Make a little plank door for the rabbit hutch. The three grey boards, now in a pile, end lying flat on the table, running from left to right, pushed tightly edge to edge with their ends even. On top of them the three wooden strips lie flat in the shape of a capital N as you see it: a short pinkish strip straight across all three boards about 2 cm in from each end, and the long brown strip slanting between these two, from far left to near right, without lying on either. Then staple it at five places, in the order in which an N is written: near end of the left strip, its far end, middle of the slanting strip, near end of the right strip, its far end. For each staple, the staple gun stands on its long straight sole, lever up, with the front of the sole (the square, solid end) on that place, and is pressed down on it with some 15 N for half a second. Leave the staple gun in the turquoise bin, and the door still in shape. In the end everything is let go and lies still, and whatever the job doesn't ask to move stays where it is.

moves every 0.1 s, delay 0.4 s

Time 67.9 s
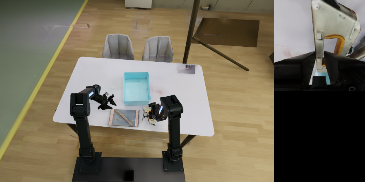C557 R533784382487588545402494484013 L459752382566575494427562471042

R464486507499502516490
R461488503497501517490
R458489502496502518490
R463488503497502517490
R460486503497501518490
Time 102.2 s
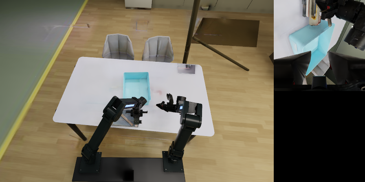C557 R541750384427554543437423489032 L502786378500600503600500499020

L494513494
L494513495
L494513495
L494513494
L494513494
L494513495
L494513494
L494513494
L494513495
L494513494
L494513494
L497503498499500501490
L499493501501500500490
L499484500499499500490
L498476499497499500490
L499480500497489500490
L500490500498480499490
L500497498498464499490
L499499497498453499490
L500499499499447498490
L501499499499445498490
L501499499499445498490
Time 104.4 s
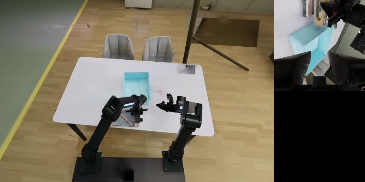C557 R541750384427554543437423489032 L501780378499600501599501514020

L501499499499445498490
L501499499499445498490
L501499499499445498490
L501499500499444498490
L501499500499444498490
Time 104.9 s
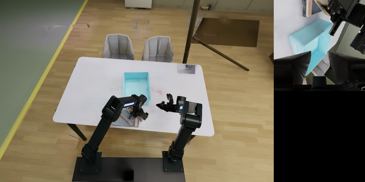C557 R541750384427554543437423489032 L501780378499600501559500581020

L501500500499444498490
L501500500499445498490
L501500500499445498490
L501499500499445498490
L501499501500445498490
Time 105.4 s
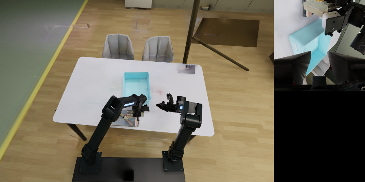C557 R541750384427554543437423489032 L501780378499600501471499596020

L501499501500445499490
L501499501500454499490
L501499501500463499490
L501503501499479499490
L501506501499491500490
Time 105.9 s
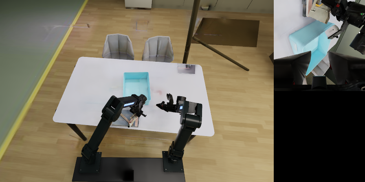C557 R541750384427554543437423489032 L501780377500600501410499543020

L500508501499497500490
L500507501498498500490
L500507501
L500505502
L500503501
